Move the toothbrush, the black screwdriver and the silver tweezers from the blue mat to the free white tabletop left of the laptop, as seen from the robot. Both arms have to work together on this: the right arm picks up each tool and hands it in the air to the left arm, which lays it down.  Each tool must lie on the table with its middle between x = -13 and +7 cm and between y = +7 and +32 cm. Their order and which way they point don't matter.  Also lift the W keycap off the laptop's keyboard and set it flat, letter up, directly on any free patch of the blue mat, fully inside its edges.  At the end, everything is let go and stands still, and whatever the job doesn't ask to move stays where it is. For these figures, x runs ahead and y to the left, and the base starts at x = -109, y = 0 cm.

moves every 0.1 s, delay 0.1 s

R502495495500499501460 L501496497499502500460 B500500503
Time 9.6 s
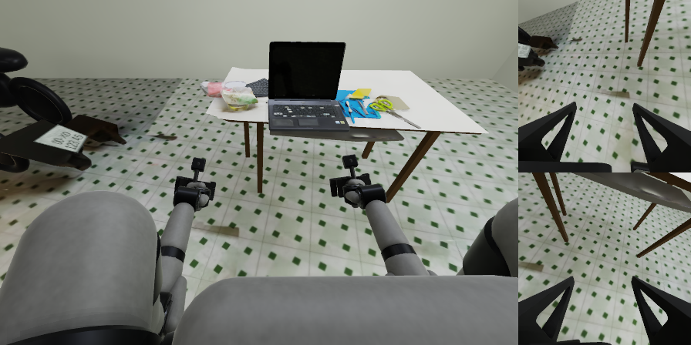C546 R584651383511563577598481502089e575601263 L441653380484565575597524500089e454600262

R504490490499499502460 L503492495499505499460
R508482480499498503460 L507485488498511498460
R513478472498497504471 L509483480496515498477
R514477469498496504487 L507482478496515499493
R512479470498496504500 L506484480496514499500
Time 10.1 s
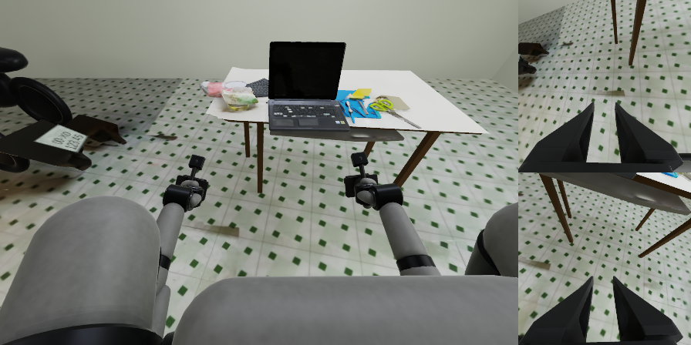C546 R586641376505564577599486505028e579602255 L443646376497566575597521485032e447599256

R509481473498496504500 L505486482496513499500
R510481473497496504500 L504484483496512499500
R510479472498496504500 L506484482496512499500
R510479474498496504500 L506484483497512499500
R508479472498496504500 L507481478496515499500
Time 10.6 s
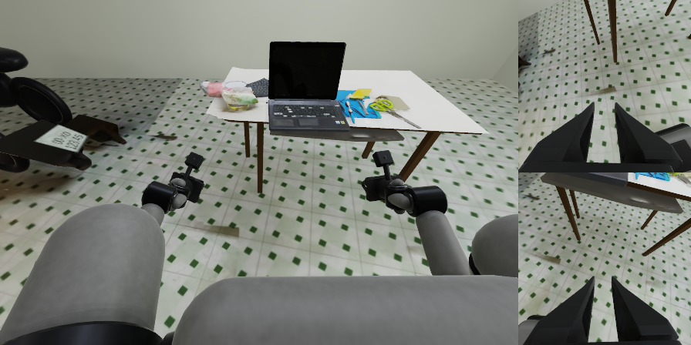C546 R591630363496565576599493511026e586601243 L447637368515570570591517463032e435594249

R509477470498496505500 L509477474495519498500
R507481476498496504500 L509474473495520498500
R504489482498497503500 L509476473495519498500
R500495491 L512477474495519498500
R501498496 L512478474496519498500
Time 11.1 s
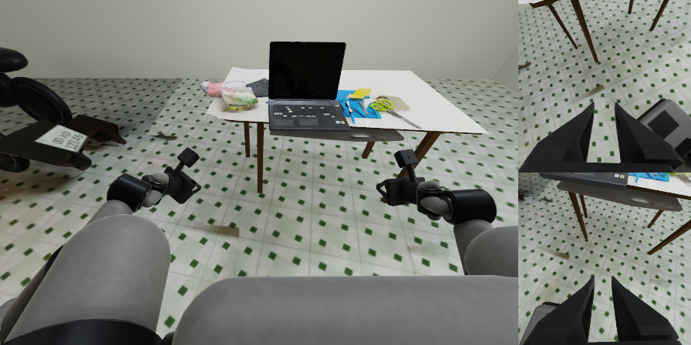C546 R595621352488566574599500516026e590599236 L451625356538573557577510437032e423584242

L511478475496518498500
Re507495499 L510482477496516499500
Re508495499 L509487482496512499500
R503501500 L508489485497510499500
R504501500 L507490487498509499500
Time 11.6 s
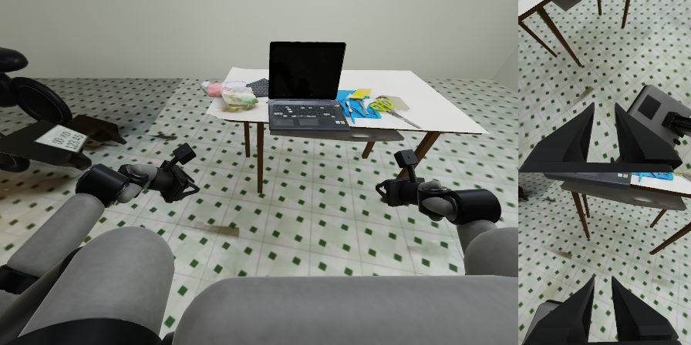C546 R593620351486567573598501518026e591599235 L454615347552574542559504419032e416576239

R503501500 L506491489498508499500e493488498
R503500500 L506493491498507499500e493488500
R503500500 L504495492498506500500
R503500500 L503496494499504500500
R503500500e507495500 L503496494499504499500
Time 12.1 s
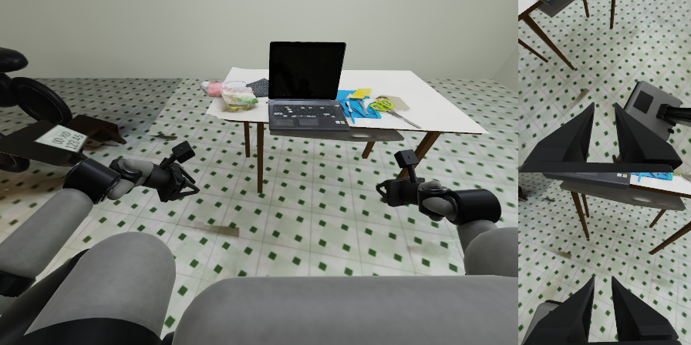C546 R593621351486567573598501518026e592598235 L456611343557574535550501414032e414572238

R503500500e508495499 L505495493499505499500
R505501500 L504494493499505499500
R505501500 L504496495499504500500e495490501
R504501500 L503498497e495491502
R503500500
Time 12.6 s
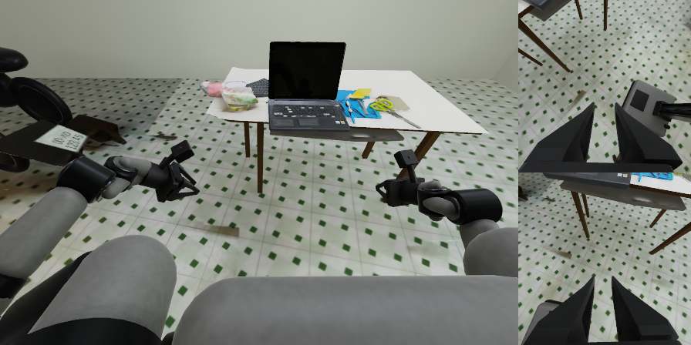C546 R593621351486567573598501518026e593597235 L458609340560574530545499411032e413571237

R503500500
R503500500
R503500500
R503500500
R502500500
R502500500
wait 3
B505500499
B510500499
B515499499
B518499499
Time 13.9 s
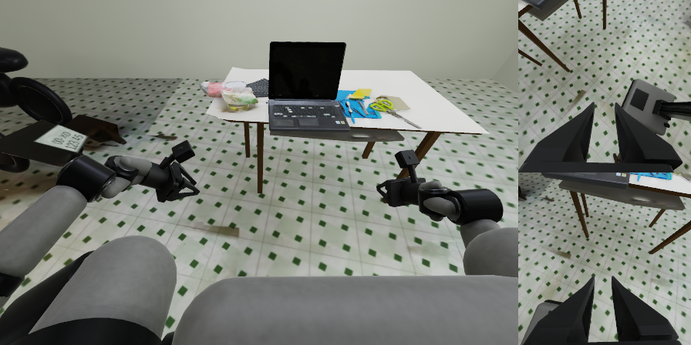C546 R594621352487567573598501517026e594597235 L458609340560574529545499410032e413570238

B520499499
B520499499
B520499498
B520499498
B520499498
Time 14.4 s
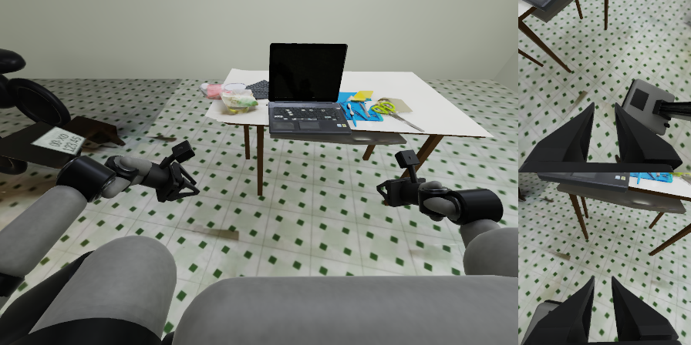C546 R594624356487567573599501517026e593600239 L458612345560574529544499410032e413573243

B520499498
B520499499
B520499498
B520499498
B520498498
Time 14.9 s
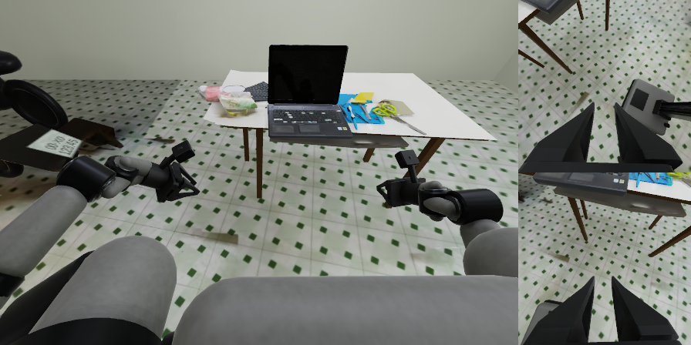C546 R598627354487567573599501517026e598603238 L462615343560574529544499410032e417576241

B520498498
B520498498
B520499498
B520499498
B520499498
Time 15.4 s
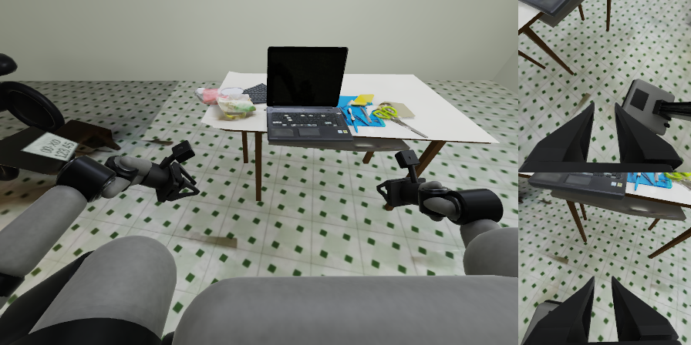C545 R594622357486567573598501519026e595598241 L457610344560574530546499411032e414571241

B520499499
B519499499
B519499498
B519498498
B520498498
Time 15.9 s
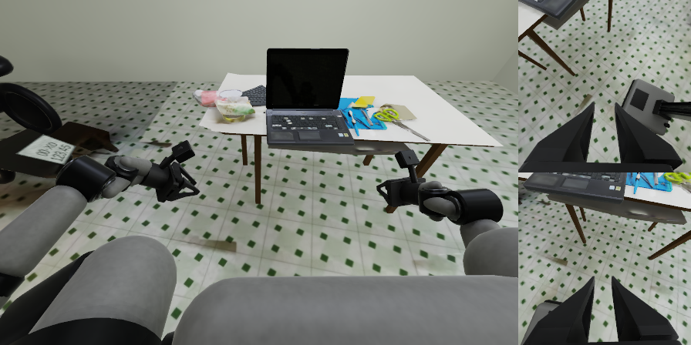C546 R595624353487567573599501517026e595601236 L459613342560574529544499410032e414574239

B520498498
B520499498
B520499498
B520499498
B520499498
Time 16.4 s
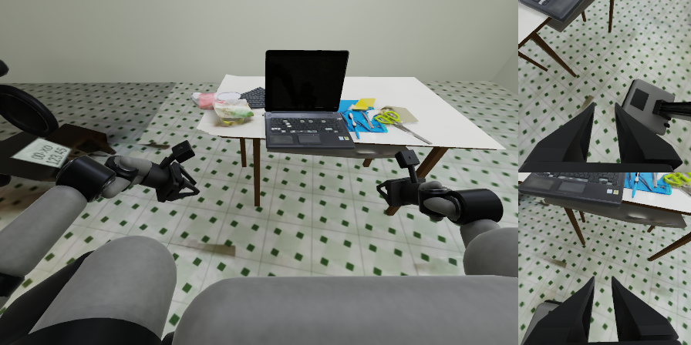C546 R593622356487567573599501517026e593598239 L457610345560574529544499410032e412571243

B520499498
B520499498
B520499499
B520498498
B520498498
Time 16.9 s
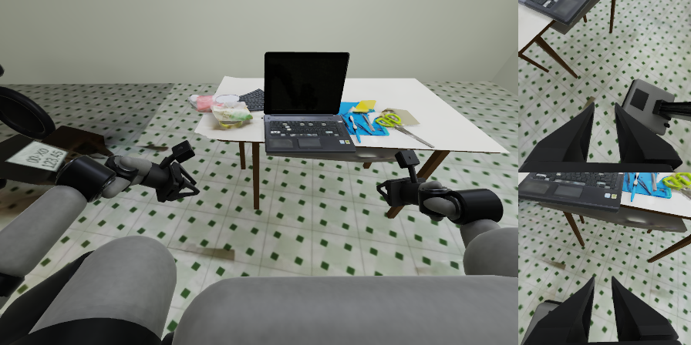C546 R595625355487567573599501517026e594601239 L459613345560574529544499410032e413574242

B520498498
B520499498
B520499498
B520499498
B520499499
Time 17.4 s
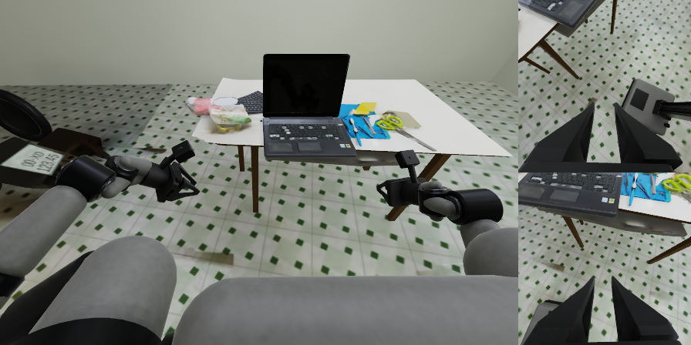C546 R589624352487567573599501516026e587601235 L452613342561574529544499410032e407573240

B520499499
B520499498
B520499498
B520498498
B520498498
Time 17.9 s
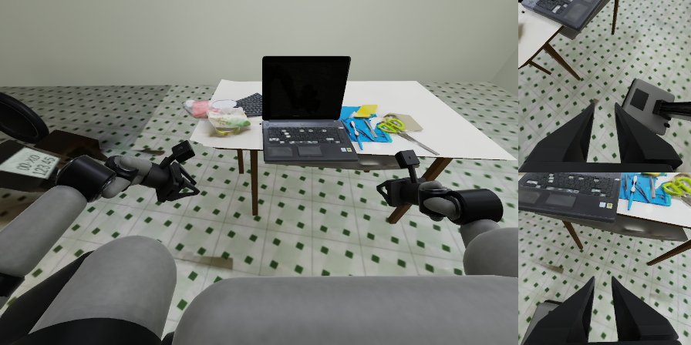C546 R594624356486567573598501518026e594600240 L457612344560574530545499411032e413573241

B520498498
B520499498
B520499498
B519499498
B519499498
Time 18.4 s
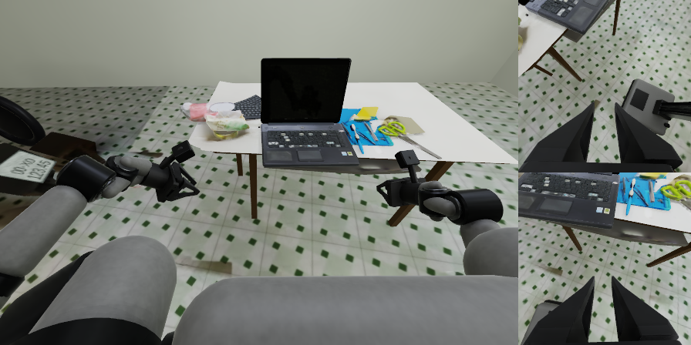C546 R595626354486567573598501518026e595602238 L458615342560574530545499411032e414575239

B519499498
B520499498
B520499499
B520498499
B520498498
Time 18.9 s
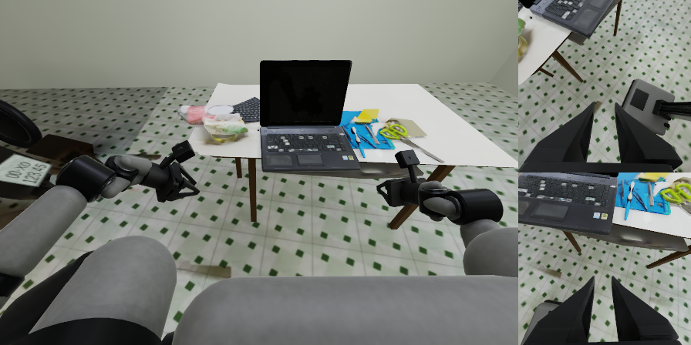C546 R592623356486567573598501518026e592600239 L456612345560574530545499411032e411572242

B520498498
B520499498
B520499498
B520499498
B520499498
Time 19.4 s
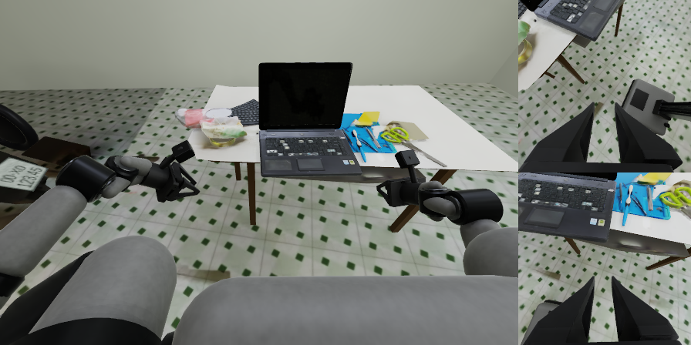C546 R594625355487567573599501517026e593602238 L457614345560574529544499410032e412575242

B520499498
B520499498
B520499499
B520499499
B520499498
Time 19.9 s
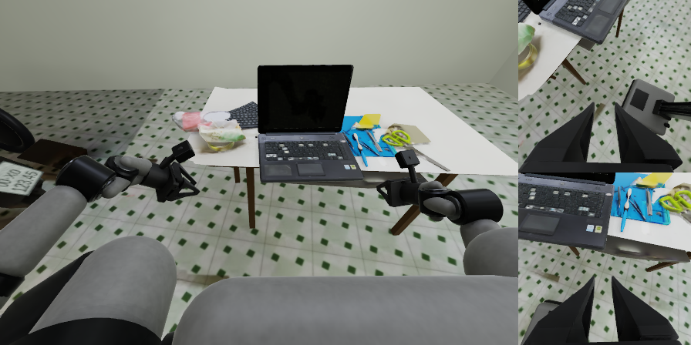C546 R594624356487567573599501517026e592601239 L457613345560574529544499410032e412573243

B520498498
B520498498
B520498498
B520499498
B520499498
